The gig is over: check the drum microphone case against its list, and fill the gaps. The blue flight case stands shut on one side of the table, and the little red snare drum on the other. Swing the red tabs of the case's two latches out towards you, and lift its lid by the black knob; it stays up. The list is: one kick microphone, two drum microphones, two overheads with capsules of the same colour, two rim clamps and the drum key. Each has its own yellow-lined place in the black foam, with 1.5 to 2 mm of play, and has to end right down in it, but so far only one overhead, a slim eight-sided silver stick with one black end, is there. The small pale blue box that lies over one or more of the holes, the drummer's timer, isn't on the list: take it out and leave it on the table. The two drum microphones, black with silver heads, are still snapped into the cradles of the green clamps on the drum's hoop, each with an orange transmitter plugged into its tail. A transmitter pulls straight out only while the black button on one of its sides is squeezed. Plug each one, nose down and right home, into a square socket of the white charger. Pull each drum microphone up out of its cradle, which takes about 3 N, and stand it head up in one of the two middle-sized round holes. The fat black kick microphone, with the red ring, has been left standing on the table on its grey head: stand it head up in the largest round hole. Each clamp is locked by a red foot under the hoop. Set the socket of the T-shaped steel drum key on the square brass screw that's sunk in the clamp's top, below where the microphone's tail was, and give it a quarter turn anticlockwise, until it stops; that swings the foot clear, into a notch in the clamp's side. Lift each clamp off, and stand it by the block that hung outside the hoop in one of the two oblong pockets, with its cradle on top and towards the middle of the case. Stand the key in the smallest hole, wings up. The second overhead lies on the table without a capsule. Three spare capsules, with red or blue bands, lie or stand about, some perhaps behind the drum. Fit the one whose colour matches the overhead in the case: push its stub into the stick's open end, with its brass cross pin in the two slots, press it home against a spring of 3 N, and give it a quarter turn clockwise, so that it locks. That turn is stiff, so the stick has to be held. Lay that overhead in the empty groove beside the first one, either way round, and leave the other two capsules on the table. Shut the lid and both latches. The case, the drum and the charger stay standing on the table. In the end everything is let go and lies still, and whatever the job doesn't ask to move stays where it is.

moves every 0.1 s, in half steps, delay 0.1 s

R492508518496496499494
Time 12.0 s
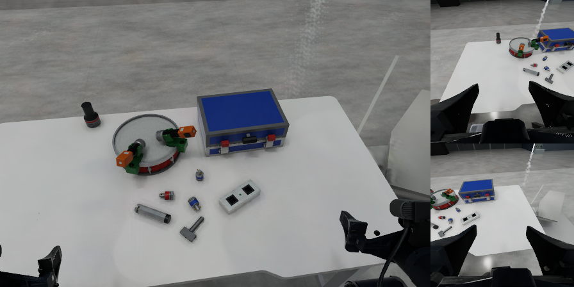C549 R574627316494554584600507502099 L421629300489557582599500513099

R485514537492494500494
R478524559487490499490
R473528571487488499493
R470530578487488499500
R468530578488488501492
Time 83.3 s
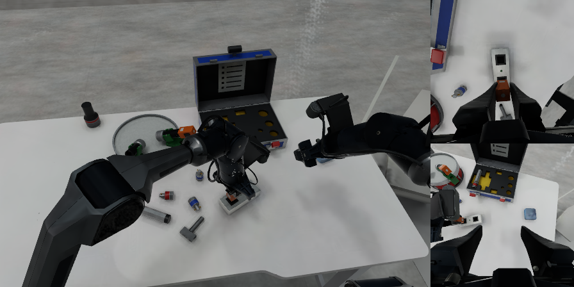C549 R559635363477582552592501539076 L515668354513599507558498419023

L500518500
L500520500
L500522500
L500522500
L498524499
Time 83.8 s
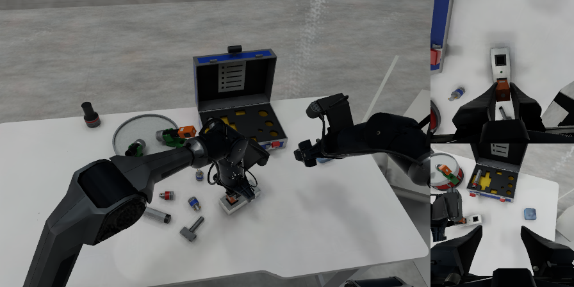C549 R559635363477582552592501539076 L515671354513599507558498419023

L498520499
L498518500
L496516501
L496514501
L496514501
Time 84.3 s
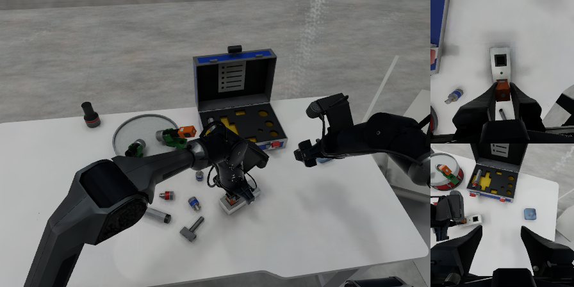C549 R559635363477582552592501539076 L515673355513599507558498419023

L494514500
L494514500
L494514500
L496514499
L496514499
L496514499
L496514499499498502514
L496514499499498502512
L496514499499498502509
L496506501
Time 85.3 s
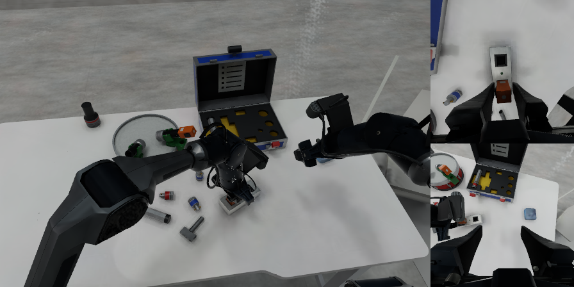C549 R559635363477582552592501539076 L515674354513599507558498419035

L499496502
L500494502
L500494502
L500494502
L500494502
L500494502
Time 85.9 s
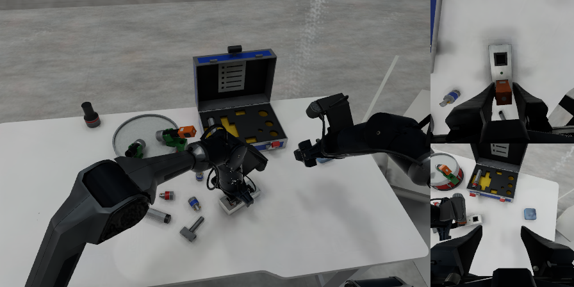C549 R559635363477582552592501539076 L514675354512599507559498419035

L500494502
L500494502
L500496500
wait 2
L498490500
R498500499 L498482499
L496462499
L495446497
R489504505505494495500 L481438497501498498500
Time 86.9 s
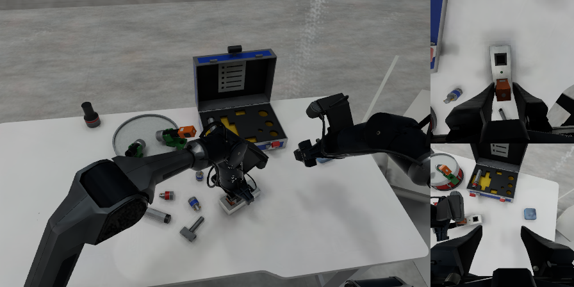C549 R559635363477582552592501539076 L514672354513599507559498419035

R478508512510492489500 L466436496503494497500
R464512520517486485495 L443450496505488497500
R456516524521484484495 L424466495507482496500
R456516524521484486500 L423478497509480496500
R453516525524484488500 L422480501511480495500
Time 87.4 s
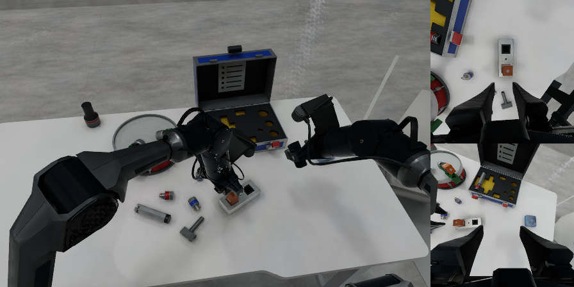C549 R551636366478578558588490547072 L503660352514598511565499424035

R451516525524484490500 L420480502513480495500
R447516526525482492500 L418478502515478492500
R462510520517486496500 L443486504511484495500
R457510519518486499493 L443486504511486495500
R450512521519482501493 L435484502511484495500
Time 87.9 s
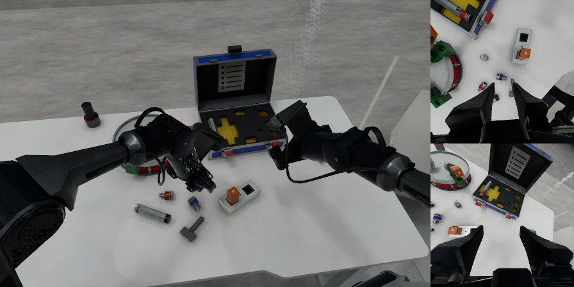C549 R543639371476571566582479553070 L489655352515597519574502433035

R440516524521478501500 L419482500513480493500
R455510518516482500500 L441486503511484493500
R451510517514482505495 L441486503511486495500
R445512520515480509495 L435484502511484495500
R436516523515476511500 L419480500513480495500
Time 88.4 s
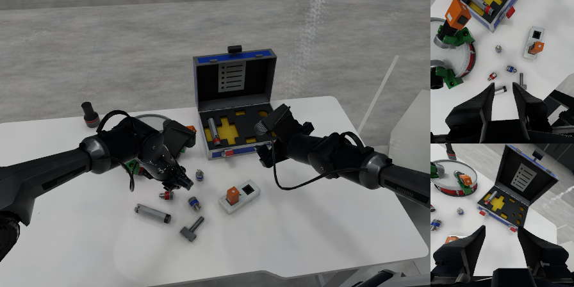C549 R534641376468563570576474559062 L476651351516595527582503442035

R452512514512480507500 L440486501509486496500
R452510512509478510500 L440486501511486495500
R448512515505476513500 L434484500511484495500
R439514518504474517500 L421482500513480493500
R454506514503480514500 L444488500509486496500
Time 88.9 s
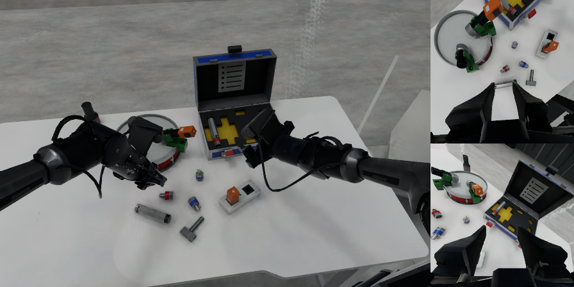C549 R523645380453556569569475568060 L461646351514592535589504454035

R456502515503482514494 L444486500509488496500
R455502518500480516494 L436484500511486493500
R449504519501476518500 L423480499513482493500
R462502512500480515500 L446486499511486493500
R463502509500480515500 L446486497511486493500
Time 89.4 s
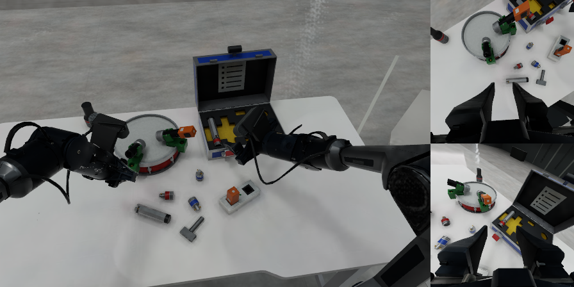C549 R514647384439550561562481577055 L446642351512589543594504466035

R460502512498478515500 L435484498511484493500
R454504514496474517500 L423480499511482495500
R465502509497480513500 L446486499509488496500
R465504507497478513494 L446488497509488496500
R465504509495478514494 L443488496509486494500
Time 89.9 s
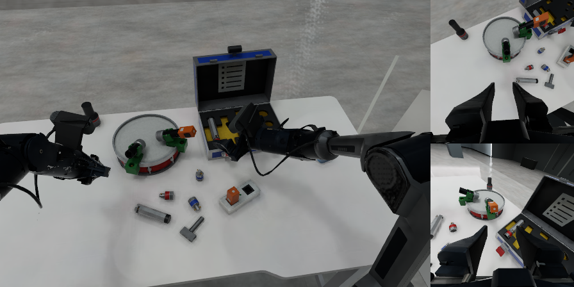C549 R506649387426544551552488585054 L433638350510586550597502477035

R465502509495478514500 L441486496509486496500
R470502506494480510500 L452488498509488496500
R471502507496480509500 L466494496505492497500
R471502507496478509500 L474498496503494497500
R475502506496480509500 L481500497
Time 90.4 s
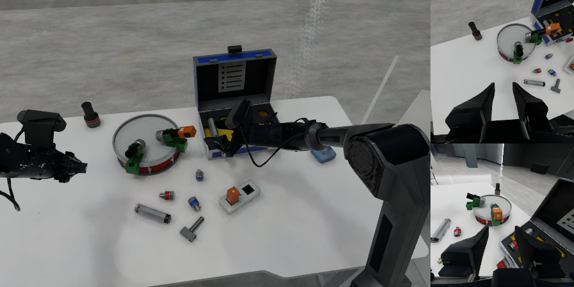C549 R499650390417540539541495591049 L422634350507583556599501486035

R478502504496482507500 L485502498501496498500
R482502503498484507500 L489502497
R487500499497490505500 L495502497
R487500499497490505500 L499504496
R488502501497488505500 L501504498
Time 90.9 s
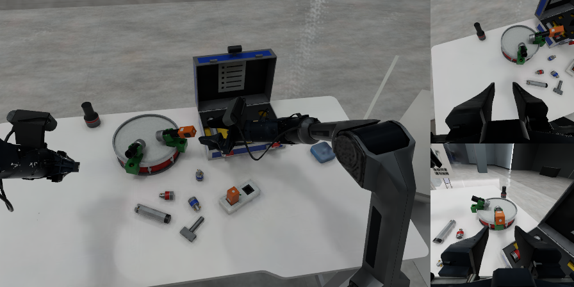C549 R495651391412537529531499595049 L419634350506582557599501488035

R486502502497486505500 L501504498
R490502501499488502500 L501504498
R495500497499492502500 L501504498
L501504498
L501504498
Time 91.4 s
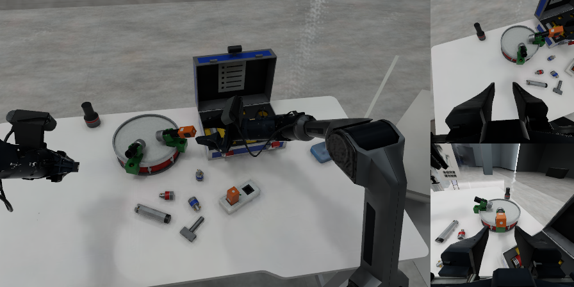C549 R493652392409535523525501597049 L419634350506582557599500488035

L501504498
hold
hold
hold
hold
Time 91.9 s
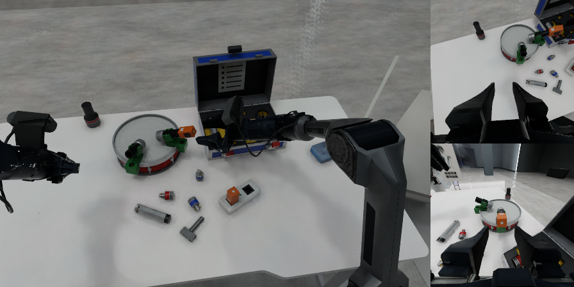C549 R493652391409535522524501597049 L420634349507582557599500488035

hold
R490500502502500501493
R478502504504498501493
R467506507504496501493
R461508508505496503500
R463508508
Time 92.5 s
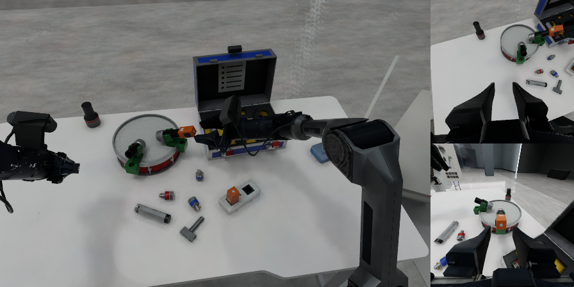C549 R490653392408534521523500597040 L420634349507582557599500488035

R472506505
R477506506
R479506507
R479506507
R479508507
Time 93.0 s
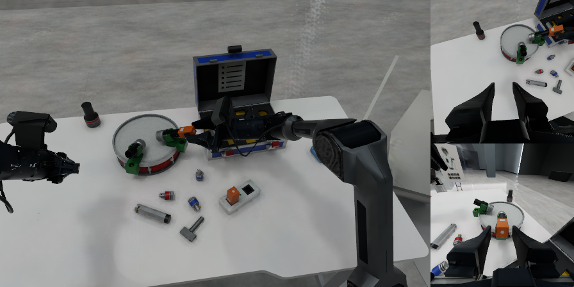C549 R485654393408532520521500598039 L420634349507582557599500488035

R483506506
R485506506
R487506505
R489504505
R493502504
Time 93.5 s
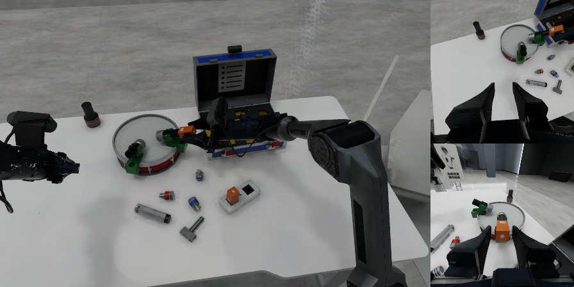C549 R483655394408532520521500598039 L420634349507582557599500488035

R495502503502502500460
R495502503502502500460
R495502503502502500476
R496502501502502500477
R496502501501502498477
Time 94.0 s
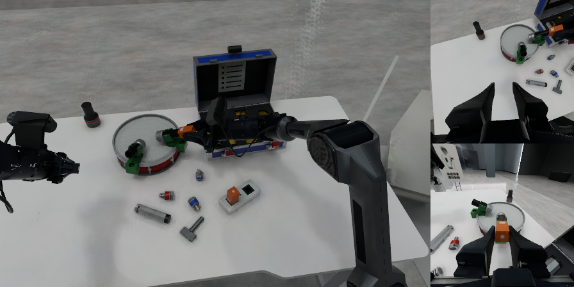C549 R482655394408532521521499598023 L420634349507582557599500488035

R496502501
R498502500
R496502499
R496502499
R496502499
R496502499
hold
R496502499
R496502499
R502500500 L495506522504496501500
R508498500 L490514542507494502500
R516496498 L483524564509490504505
R522494496 L479532578507488504505
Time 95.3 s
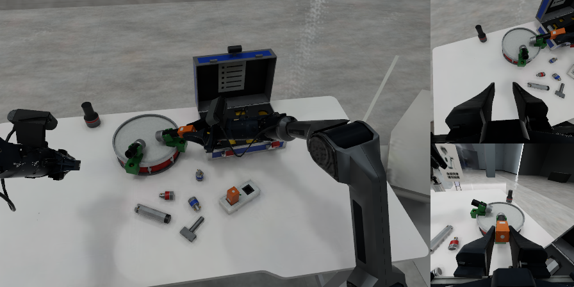C549 R482655394408532521522499598023 L419635354505580560600501491037

R526490495 L476532585510488506500
R522490496 L483518562508492506500
R524490496 L483516564512492505500
R525490494 L481520571514492505500
R529488493 L476526585516490506500
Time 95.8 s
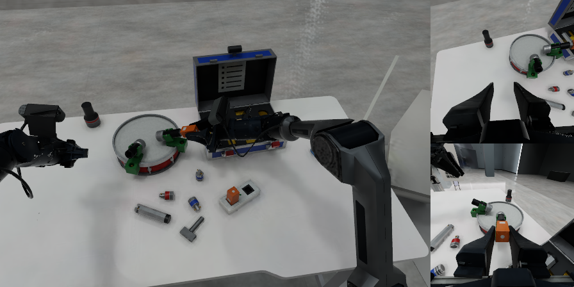C549 R485654394408533522523499597023 L415642367498576564600504498039

R523490492 L483516564512492505500
R522488490 L484514566514494505506
R522484488 L483518572516494504506
R524480488 L481524585519492503500
R518482489 L485516564515494502500
